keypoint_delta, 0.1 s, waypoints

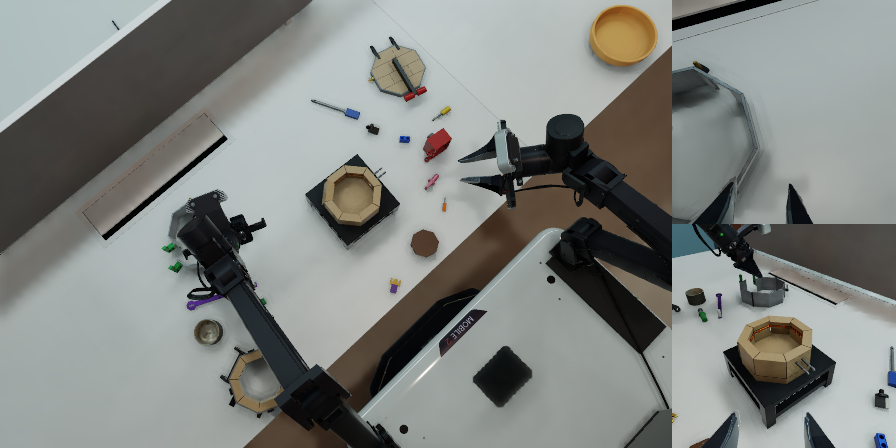R 233 980 322, -96 27 -5, -5 1 100, 38. L -252 1077 238, -17 80 58, 94 -5 34, 29. Camera 1200, -2 98 22, 100 2 0

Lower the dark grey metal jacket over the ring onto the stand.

R498495498503497485497497494 L469506487479502496489497494
